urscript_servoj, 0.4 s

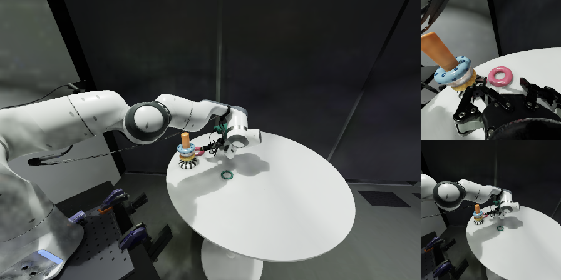R joints -1 82 -30 -41 80 70 63, 672 74 50, -28 86 -43, 95 18 -27, 88. Camera 187 -487 513, 60 63 -49, 72 -70 -2
servoj([-0.0159, 1.4345, -0.5316, -0.7149, 1.4034, 1.2283, 1.1039])
rq_move(0)

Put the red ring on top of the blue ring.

servoj([0.0001, 1.3934, -0.5178, -0.7934, 1.3783, 1.2417, 1.0702])
rq_move(1)
